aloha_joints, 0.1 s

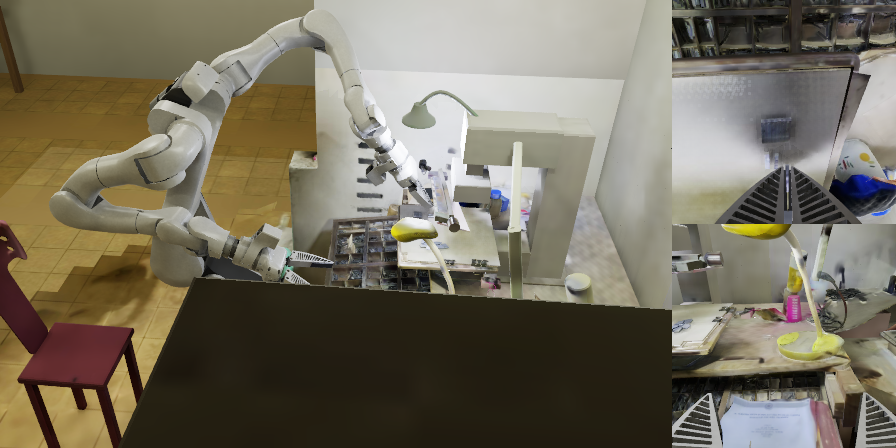R joints -143 5 9 -166 6 -23 7, 357 -261 155, 94 0 -35, -1 -100 -2, 119. L joints -52 33 133 -113 25 -2 -57, 619 126 155, 57 10 -82, -3 99 10, 2. Camera 514 -1551 1217, -8 82 -56, 99 10 0
[-0.903, 0.574, 2.323, -1.968, 0.434, -0.026, -0.990, 0.02, -2.495, 0.090, 0.155, -2.896, 0.097, -0.408, 0.129, 0.99]

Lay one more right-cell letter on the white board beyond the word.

[-0.881, 0.560, 2.324, -1.939, 0.442, -0.033, -0.978, 0.00, -2.495, 0.090, 0.155, -2.896, 0.097, -0.408, 0.129, 0.99]
